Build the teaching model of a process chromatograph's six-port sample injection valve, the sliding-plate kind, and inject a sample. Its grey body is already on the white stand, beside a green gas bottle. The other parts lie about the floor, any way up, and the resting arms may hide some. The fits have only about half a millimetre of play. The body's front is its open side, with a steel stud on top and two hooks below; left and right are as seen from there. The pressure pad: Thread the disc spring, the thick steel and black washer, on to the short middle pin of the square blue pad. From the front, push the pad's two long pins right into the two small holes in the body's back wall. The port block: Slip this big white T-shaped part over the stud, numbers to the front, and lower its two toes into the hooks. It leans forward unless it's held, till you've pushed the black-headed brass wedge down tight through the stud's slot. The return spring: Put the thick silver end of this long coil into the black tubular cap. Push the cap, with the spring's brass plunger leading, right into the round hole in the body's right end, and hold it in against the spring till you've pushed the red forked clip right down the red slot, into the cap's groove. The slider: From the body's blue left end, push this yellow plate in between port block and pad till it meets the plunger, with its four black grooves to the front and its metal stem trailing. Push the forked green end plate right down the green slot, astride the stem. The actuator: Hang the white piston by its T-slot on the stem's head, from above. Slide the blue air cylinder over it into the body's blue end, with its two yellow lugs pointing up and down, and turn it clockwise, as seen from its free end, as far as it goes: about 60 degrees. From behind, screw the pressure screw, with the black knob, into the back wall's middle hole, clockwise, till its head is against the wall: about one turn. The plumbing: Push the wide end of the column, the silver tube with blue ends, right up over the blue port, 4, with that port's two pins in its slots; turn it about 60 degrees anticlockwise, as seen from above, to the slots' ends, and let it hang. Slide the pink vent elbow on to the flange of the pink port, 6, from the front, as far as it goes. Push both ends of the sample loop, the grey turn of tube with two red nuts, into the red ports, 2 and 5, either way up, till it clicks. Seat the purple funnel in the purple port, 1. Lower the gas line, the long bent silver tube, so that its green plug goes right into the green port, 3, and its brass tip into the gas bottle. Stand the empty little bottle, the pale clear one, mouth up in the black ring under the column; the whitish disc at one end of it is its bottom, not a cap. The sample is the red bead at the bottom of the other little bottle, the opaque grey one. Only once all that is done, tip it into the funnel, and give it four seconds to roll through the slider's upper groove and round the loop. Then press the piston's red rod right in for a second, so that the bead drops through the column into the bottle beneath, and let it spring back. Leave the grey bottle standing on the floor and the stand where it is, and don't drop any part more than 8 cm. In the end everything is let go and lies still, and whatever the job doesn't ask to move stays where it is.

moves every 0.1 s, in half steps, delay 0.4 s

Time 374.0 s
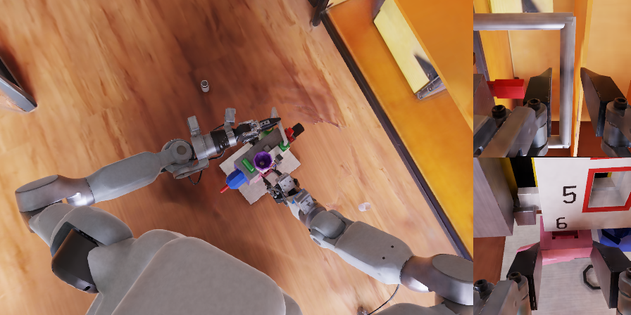C578 R518821306451562562578500562036e604708224 L526771336594499534499400501022e380739271

R489494513
R500500500500500500490
R500500500
hold
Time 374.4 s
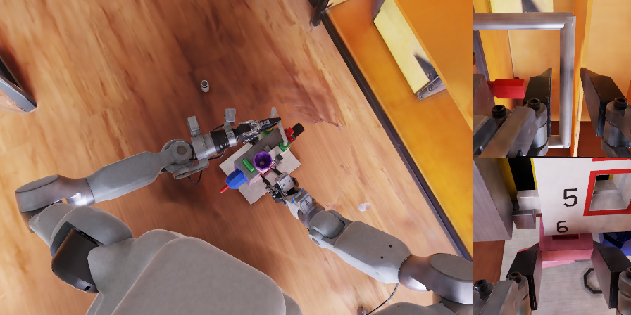C578 R518822307451561562579500562036e604709224 L526771336594499534499400501022e380739271

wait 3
R498500501
R499500503
R497498504
R496498505
R496498505
R496498505
R494498506
R495496507
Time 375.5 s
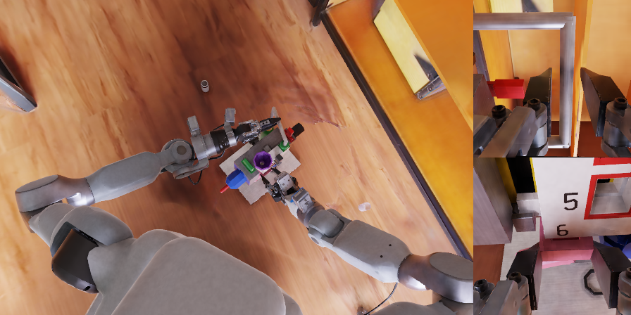C578 R517822308451561562579500562036e603709225 L526771336594499534499400501022e380739271

R493496508
R493496508
R493494508
R491494509
R491494509
R493494508
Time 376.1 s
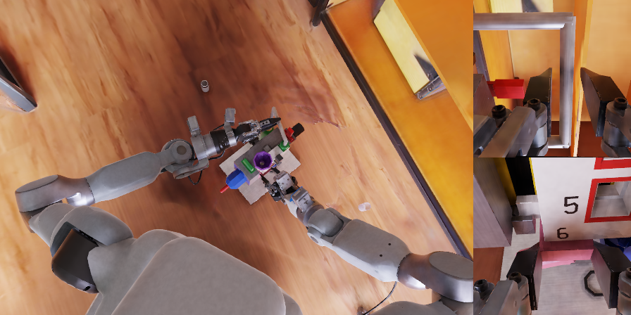C578 R517822308451561562579500562036e603709225 L526771336594499534499400501022e380739271

R493494508
R495494507
R495494507
R494494506
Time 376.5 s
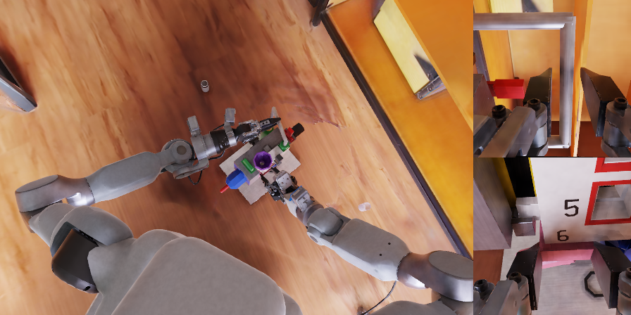C578 R517822309451562562579500562036e603709225 L526771336594499534499400501022e380739271

R494494506
R495494507
R495494507
R494494506
R494494506
R495494507
R495494507
R496496505
R498498501
R498498501503500501514
R497498504503500501509
R498498501501500502507
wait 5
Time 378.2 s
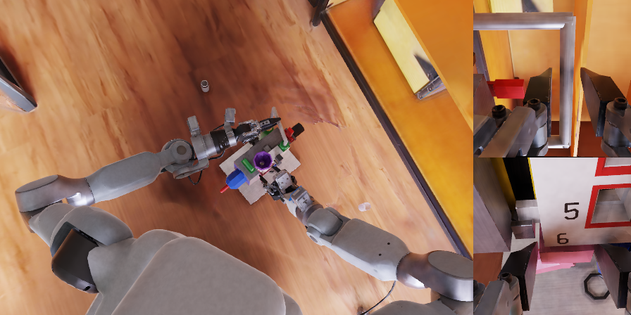C578 R516821309451561563579500562044e603709225 L526771336594499534499400501022e379739271

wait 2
R507492492 L486500496
R514482483 L475500491
R529476470502494495500 L452510492505498504500
R540474460501490490500 L437518493507498508500
R542478464499492489500 L443520495505498509500
R534494475501486486506 L458532511510496515529
R534508484503480480506 L466544525517496523529
R534514488501486481505 L470540528513496520519
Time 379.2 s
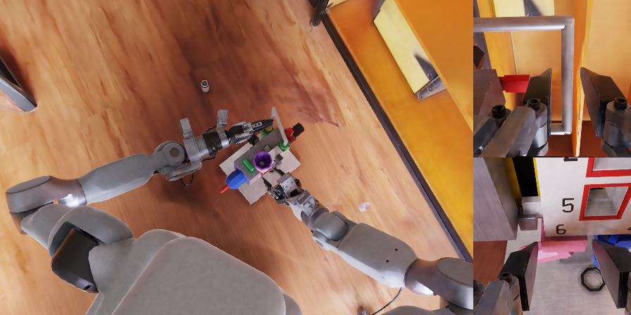C578 R521818305451561562577498564044e606705222 L519773335594501535501400499022e375736270

R538512491501486481500 L469542531513496520500
R538514486502480478500 L467550536517496523500e499500498
R536512492503484480500 L472542531513496520500e501502497
R538514491503484480500 L470542532512494518500
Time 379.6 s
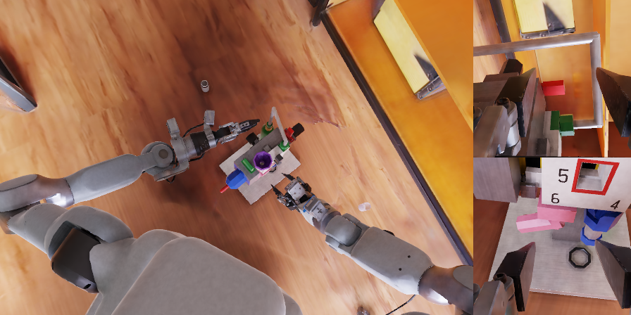C578 R527816300451565558569489571049e609698219 L511780337592509538513401491048e370731270

R540516485501480477500 L468548533517494523500
R537514489501484481500 L471544530513494520500
R534512491501484481500 L472540529512496518500
R536516487502480478500 L466550534515496524500
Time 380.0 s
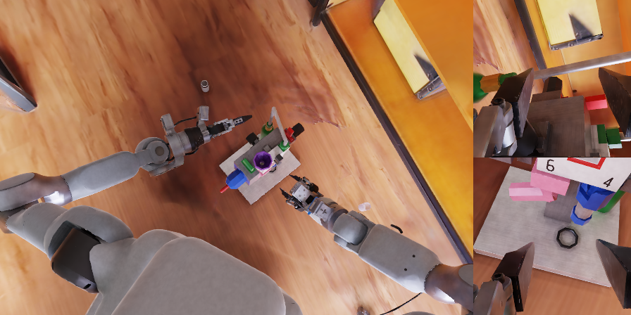C578 R534819298453571553557478579050e610694219 L505788343589518542528406481050e370730271

R532512492502484483500 L471542530513496520500
R535512490501484481500e497478520 L472542529513496520500
R539514488503480476500e497476524 L468550533515496524500
R533512493503484480500 L472542529512496518500
